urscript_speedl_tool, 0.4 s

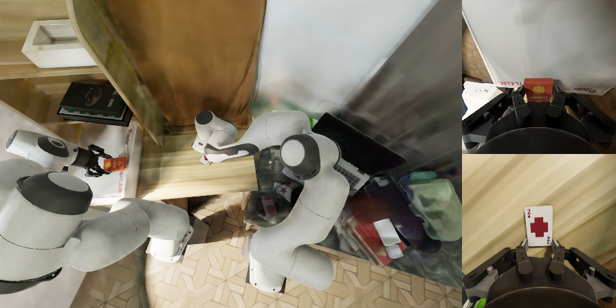R -101 1040 455, 0 100 0, -86 0 50, 52. L -541 887 316, 42 90 7, -17 0 99, 60. Camera 1055, 1 92 39, 100 -1 0

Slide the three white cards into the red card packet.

speedl(in_tool([0.094, 0.058, -0.190, 0.00, 0.02, 0.51]), a=5) # right
rq_move(160) # right
speedl(in_tool([-0.144, 0.011, 0.063, 0.00, 0.00, 0.00]), a=5) # left
rq_move(159) # left
